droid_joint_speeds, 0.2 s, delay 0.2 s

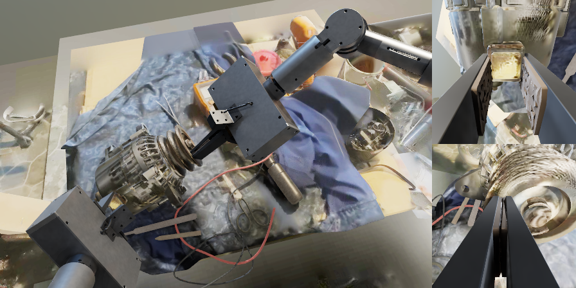R joints 151 -106 -110 -37 78 65 -75, 464 142 133, -13 75 -64, 99 16 -1, 0. L joints 74 60 -23 -115 19 63 -32, 413 309 112, 70 -11 -70, -69 -37 -62, 20. Camera 196 187 647, 47 -13 -87, -26 -97 0

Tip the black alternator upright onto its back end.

[0.03, -0.01, 0.01, 0.05, 0.02, -0.01, -0.03, 1.00, 0.00, 0.00, 0.00, 0.01, -0.01, 0.02, -0.05, 1.00]
